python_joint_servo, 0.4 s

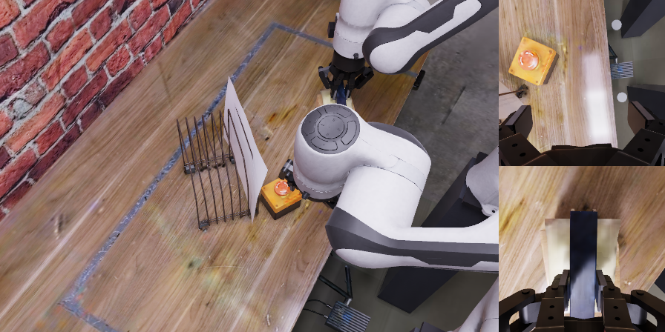R joints -6 -5 9 -148 1 144 19, 438 -231 145, 0 0 -100, -88 -48 0, 22. L joints -1 -31 -12 -157 -25 130 54, 359 130 242, 4 -24 -97, -99 8 -6, 85. Camera 273 550 996, 26 -47 -84, -88 -48 0
right.servo_j([-0.112, -0.080, 0.165, -2.589, 0.014, 2.509, 0.327])
right.gripper.move(0.022)
left.servo_j([-0.017, -0.533, -0.202, -2.745, -0.434, 2.265, 0.946])
left.gripper.move(0.085)

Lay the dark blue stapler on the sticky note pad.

right.servo_j([-0.113, -0.060, 0.165, -2.582, 0.011, 2.523, 0.323])
right.gripper.move(0.000)
